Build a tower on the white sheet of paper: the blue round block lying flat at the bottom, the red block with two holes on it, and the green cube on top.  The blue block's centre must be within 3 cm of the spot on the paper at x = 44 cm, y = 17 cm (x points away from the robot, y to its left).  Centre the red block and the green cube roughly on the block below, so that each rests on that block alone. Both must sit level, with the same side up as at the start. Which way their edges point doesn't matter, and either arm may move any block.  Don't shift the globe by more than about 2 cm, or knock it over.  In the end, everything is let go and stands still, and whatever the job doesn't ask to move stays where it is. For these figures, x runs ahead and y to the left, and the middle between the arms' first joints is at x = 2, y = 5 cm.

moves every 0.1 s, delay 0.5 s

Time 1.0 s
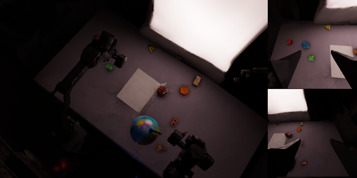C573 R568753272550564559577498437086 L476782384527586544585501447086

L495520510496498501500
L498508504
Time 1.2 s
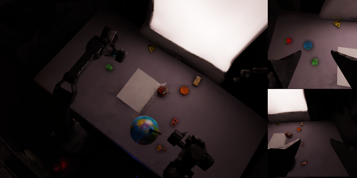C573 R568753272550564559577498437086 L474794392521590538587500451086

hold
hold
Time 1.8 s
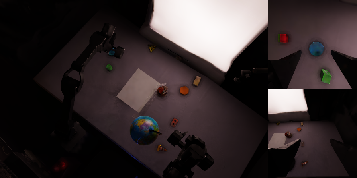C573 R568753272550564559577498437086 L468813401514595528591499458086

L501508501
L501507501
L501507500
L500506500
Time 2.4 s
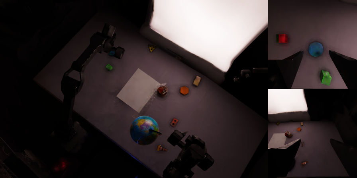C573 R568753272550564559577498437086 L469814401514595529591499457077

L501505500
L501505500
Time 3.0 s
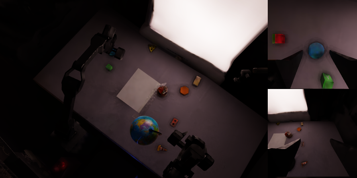C573 R568753272550564559577498437086 L469817402515595529590499457077

L500504500
L500505500
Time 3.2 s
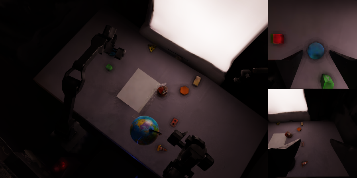C573 R568753272550564559577498437086 L470818402515595529590499457077

L501503500
L500502500
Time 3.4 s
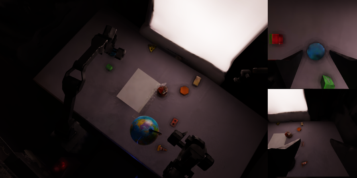C573 R568753272550564559577498437086 L470819402515595529590499457077

hold
hold
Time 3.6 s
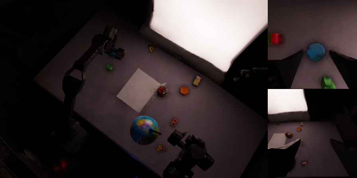C573 R568753272550564559577498437086 L470819402515595529590499457077

hold
hold
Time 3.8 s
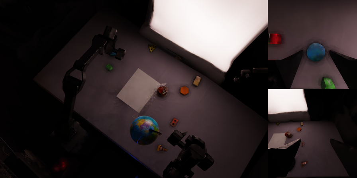C573 R568753272550564559577498437086 L470820402515595529590499457077

L499501500500500500460
L500500500500500500460
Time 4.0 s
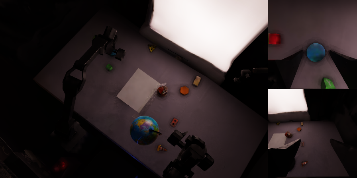C573 R568753272550564559577498437086 L470820402515595529590499457077

L499501500500500500460
L500500500500500500460
L499500500500500500460
L500499500500500500460
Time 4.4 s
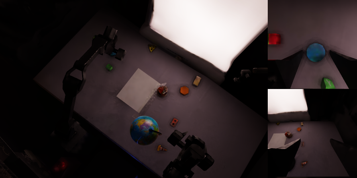C573 R568753272550564559577498437086 L470820402514595529590499457071

L500494499
L500489499
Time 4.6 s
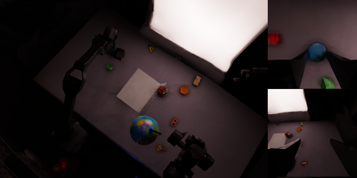C573 R568753272550564559577498437086 L470820402514595529590499457048

L500485500
L500490501
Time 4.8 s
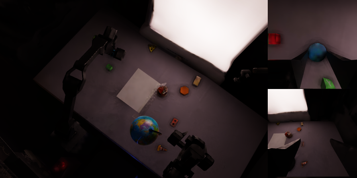C573 R568753272550564559577498437086 L470820402514595529590499457047

L498490498
L497490494
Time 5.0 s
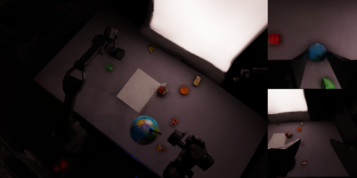C573 R568753272550564559577498437086 L470820402514595529590499457047

L497487492
L496487492
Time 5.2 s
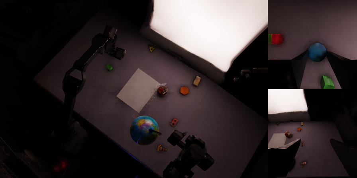C573 R568753272550564559577498437086 L470818402514595529590499457047

L496487492
L496488492
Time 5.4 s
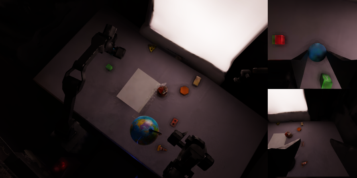C573 R568753272550564559577498437086 L470816402514595529590499457047

L497491495
L498496497
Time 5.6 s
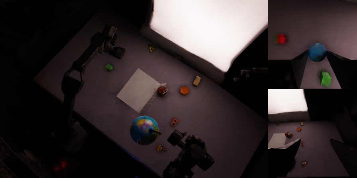C573 R568753272550564559577498437086 L470814401514595529590499457047

hold
hold
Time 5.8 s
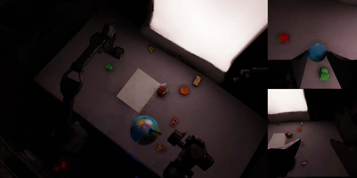C573 R568753272550564559577498437086 L469811399514595529590499457047

hold
hold
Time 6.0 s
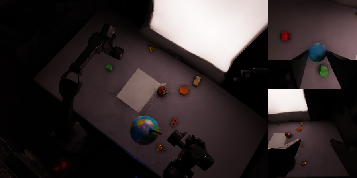C573 R568753272550564559577498437086 L468809398514595529590499457047

L508500494500502500490
L529501476500508500490
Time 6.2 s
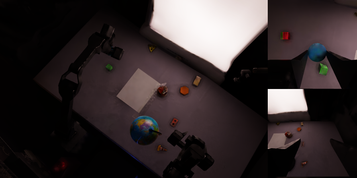C573 R568753272550564559577498437086 L468808398514595529590499457047

L553504451500516501490
L568505427500523500490
L568507411500526500490
L558508403499527500490
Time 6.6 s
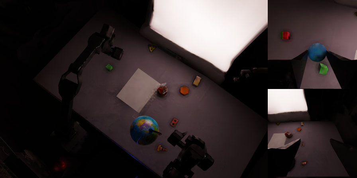C573 R568753272550564559577498437086 L468808397514595529590499457047

L543508408500525500490
L528507423500520500490
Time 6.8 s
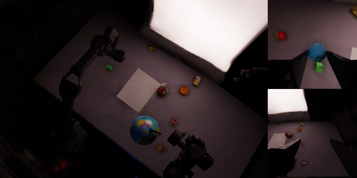C573 R568753272550564559577498437086 L475808391516595528587500451047

L514505452500512500490
L505502481500505500490
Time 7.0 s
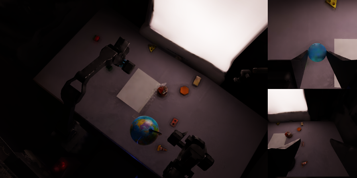C573 R568753272550564559577498437086 L488809376520595525578500437047

L501500497
hold
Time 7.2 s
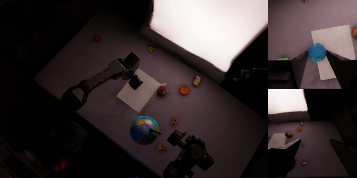C573 R568753272550564559577498437086 L499811356525595520565500424047

hold
hold
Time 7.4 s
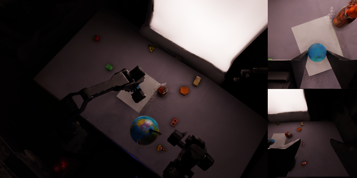C573 R568753272550564559577498437086 L504812343527595517554500416047

L502505501
L504511503
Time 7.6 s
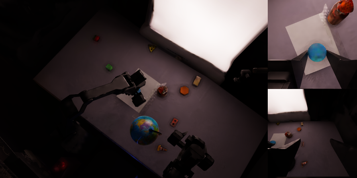C573 R568753272550564559577498437086 L504812340528595516552500415047

L506513503
L506513503
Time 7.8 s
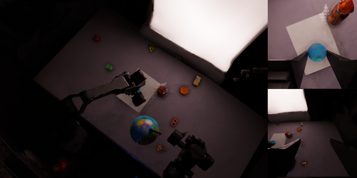C573 R568753272550564559577498437086 L504812340528595517553500415047

L504509502
L502507501
L502506501
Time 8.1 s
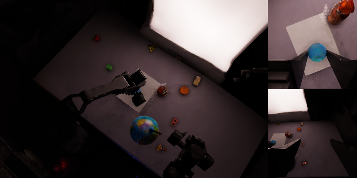C573 R568753272550564559577498437086 L505813340528595517553500415047

L501505501
L500505500
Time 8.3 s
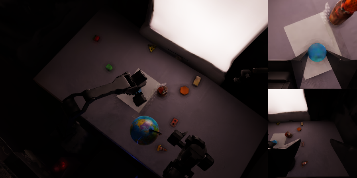C573 R568753272550564559577498437086 L506816341528595517553500415047

L500502500500500500530
L500501500500500500530
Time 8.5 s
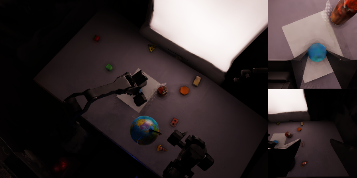C573 R568753272550564559577498437086 L506817341528595517553500415047

L500500500500500500529
L500500500500500500508
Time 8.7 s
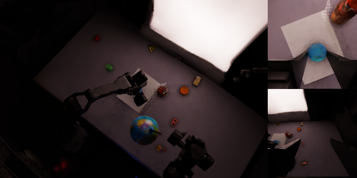C573 R568753272550564559577498437086 L506819342528595517553500415047

hold
hold
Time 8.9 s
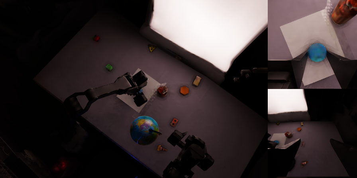C573 R568753272550564559577498437086 L506819342528595517553500415047

hold
hold
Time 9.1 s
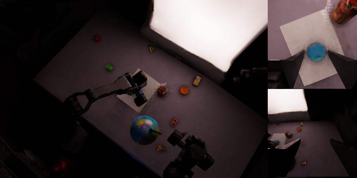C573 R568753272550564559577498437086 L507819342528595517553500415073

hold
L500494500
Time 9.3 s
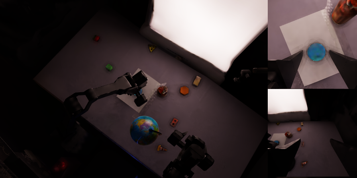C573 R568753272550564559577498437086 L506819342528595517553500415075

L500488500
L500485500
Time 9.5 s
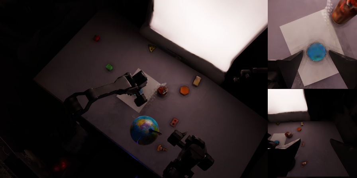C573 R568753272550564559577498437086 L506819342528595517553500415075

L500488500
L497489498
L495488497
L493487496
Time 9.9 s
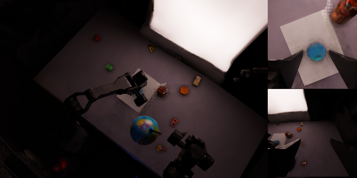C573 R568753272550564559577498437086 L506818342528595517553500415075

L493488495
L492487495
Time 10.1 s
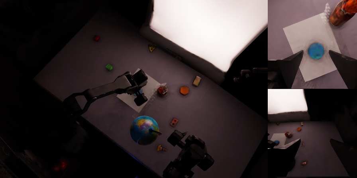C573 R568753272550564559577498437086 L506815342528595517553500415075

L493488495
L496493497
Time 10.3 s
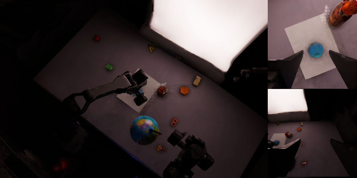C573 R568753272550564559577498437086 L506813341528595517553500415075

L499497499
hold
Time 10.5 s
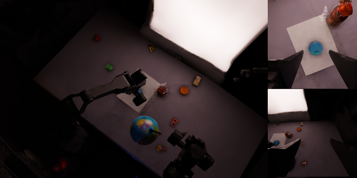C573 R568753272550564559577498437086 L505811340528595517553500415075

hold
hold
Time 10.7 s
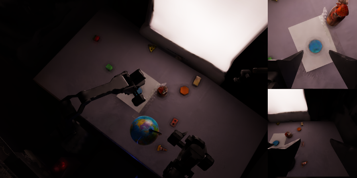C573 R568753272550564559577498437086 L503808339528595517553500415075

L496500506
L484502522500497501500
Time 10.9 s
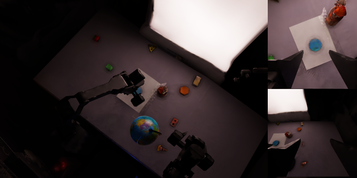C573 R568753272550564559577498437086 L502807339528595517553500415075

L468503543500494501500
L453505557500492500500
L442505561500491500500
L435506557500491500500
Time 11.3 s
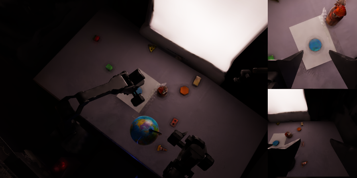C573 R568753272550564559577498437086 L502807339528595517553500415075

L436505548500492500500
L446504536500493500500
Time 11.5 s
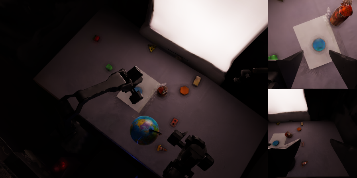C573 R568753272550564559577498437086 L498807345527595518555500416075

L465503521500496500500
L486501508
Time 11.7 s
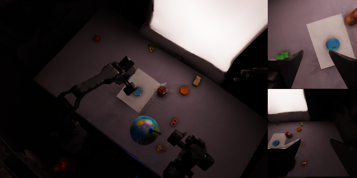C573 R568753272550564559577498437086 L488808356526595519560500420075

hold
hold
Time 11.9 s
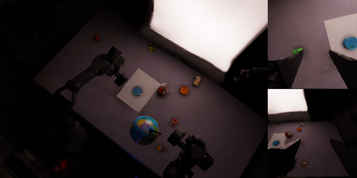C573 R568753272550564559577498437086 L475809367525595520565500424075

hold
hold
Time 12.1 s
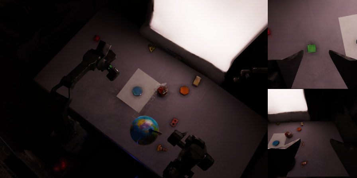C573 R568753272550564559577498437086 L466810374524595521568500427075

hold
R500504503499500501500
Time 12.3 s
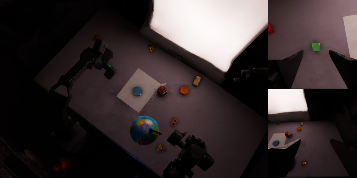C573 R568753272550564559577498437086 L464810375524595522569499427075

R501514512497500504500
R502528523495500508500
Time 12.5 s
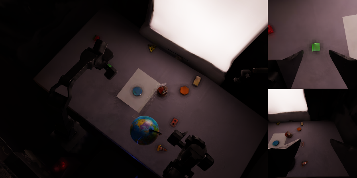C573 R568753272550564559577498437086 L464810375524595521569499427075

R501542532492500511500
R497554538490500513500
R492563540487501514500
R488569538486501513500
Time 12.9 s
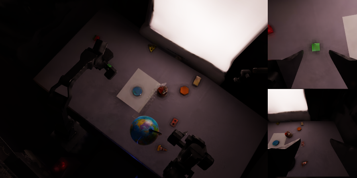C573 R568755273548565558578499437086 L464810375524595521569499427075

R484569534486501511500
R481567528486501509500
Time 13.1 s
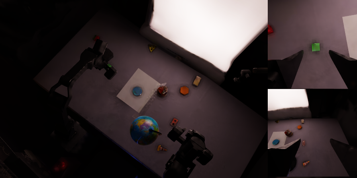C573 R568761278544571556578501437086 L464810375524595521569499427075

R481559520488502507500
R484545513491502505500
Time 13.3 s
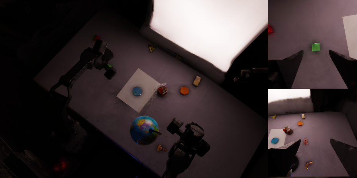C573 R567773286537579549578503437086 L464810375524595521569499427075

R490528507494501503500
R497511503
